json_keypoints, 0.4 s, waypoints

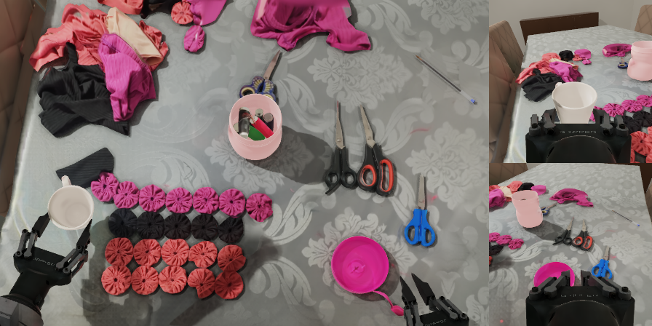R 313 -267 116, 76 26 -59, 32 -95 -1, 17. L 372 280 90, 89 -17 -42, -23 -97 -9, 63. Camera 147 -26 1137, 31 3 -95, 9 -100 0
{"right": {"points": [221.8, -299.1, 186.6, 307.3, -250.0, 115.8, 319.2, -285.0, 115.6]}, "left": {"points": [265.0, 300.1, 140.1, 362.9, 239.7, 86.4, 381.6, 319.7, 93.9]}}

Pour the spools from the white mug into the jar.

{"right": {"points": [221.7, -299.1, 186.6, 307.0, -249.8, 115.7, 319.0, -285.2, 115.4]}, "left": {"points": [254.3, 319.7, 96.2, 356.8, 279.6, 43.8, 364.3, 321.1, 43.7]}}
